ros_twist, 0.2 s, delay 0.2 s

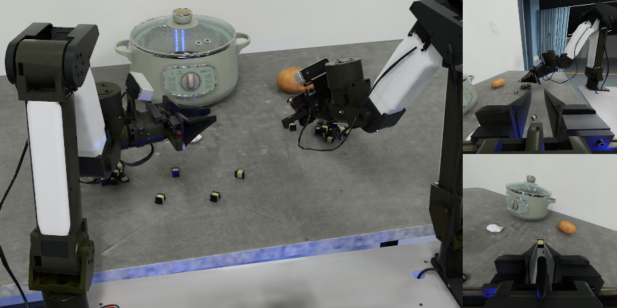R 418 -150 97, 88 30 -36, 38 -91 16, 12. L 290 49 158, 20 -98 0, -98 -20 -1, 25. Camera -756 208 748, 83 -16 -53, -19 -98 0

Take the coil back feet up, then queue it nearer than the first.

right_twist: {linear: {x: 0.021, y: -0.016, z: -0.062}, angular: {x: 0.16, y: 0.36, z: -0.56}}
right_gripper: {position: 0.000}
left_twist: {linear: {x: 0.000, y: 0.000, z: 0.000}, angular: {x: 0.00, y: 0.00, z: 0.00}}
left_gripper: {position: 0.025}
